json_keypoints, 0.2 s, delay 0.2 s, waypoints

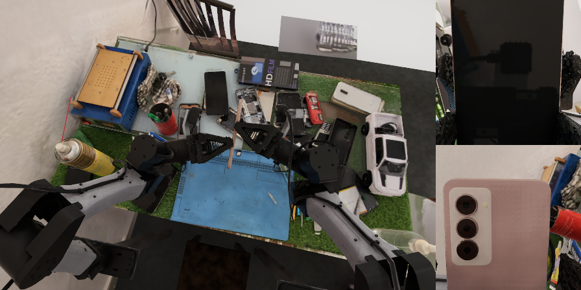R 387 -17 226, 31 95 7, 32 -3 -95, 94. L 350 5 211, 32 -94 11, -33 0 94, 74. Camera 183 -2 746, 28 5 -96, 19 -98 0
{"right": {"points": [349.7, -130.7, 217.1, 369.1, -15.2, 279.9, 405.2, -18.8, 171.8]}, "left": {"points": [311.2, 117.4, 198.0, 334.2, 4.5, 255.5, 365.4, 4.7, 167.2]}}

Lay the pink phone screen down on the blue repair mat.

{"right": {"points": [350.8, -130.8, 217.5, 374.9, -16.0, 263.9, 399.8, -17.8, 190.3]}, "left": {"points": [310.7, 117.6, 199.0, 336.6, 4.3, 248.2, 362.5, 5.2, 174.4]}}
